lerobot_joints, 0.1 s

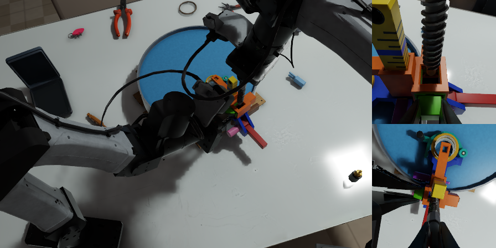R joints 41 109 110 -78 -5 -17, 297 -24 212, 12 22 -97, 85 -52 -1, 9. L joints -49 89 27 36 -3 -3, 270 5 104, 63 -64 -43, -70 -71 3, 18. Camera -88 -1 737, 46 12 -88, 13 -99 -7
{"right_j1.pos": 40.8, "right_j2.pos": 108.8, "right_j3.pos": 109.9, "right_j4.pos": -77.6, "right_j5.pos": -5.1, "right_j6.pos": -16.9, "right_grip.pos": 10, "left_j1.pos": -48.8, "left_j2.pos": 88.6, "left_j3.pos": 26.8, "left_j4.pos": 36.0, "left_j5.pos": -2.7, "left_j6.pos": -3.4, "left_grip.pos": 18}

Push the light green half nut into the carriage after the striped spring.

{"right_j1.pos": 41.2, "right_j2.pos": 109.1, "right_j3.pos": 110.1, "right_j4.pos": -77.7, "right_j5.pos": -5.0, "right_j6.pos": -16.9, "right_grip.pos": 0, "left_j1.pos": -48.4, "left_j2.pos": 89.3, "left_j3.pos": 26.6, "left_j4.pos": 36.9, "left_j5.pos": -2.0, "left_j6.pos": -3.3, "left_grip.pos": 4}
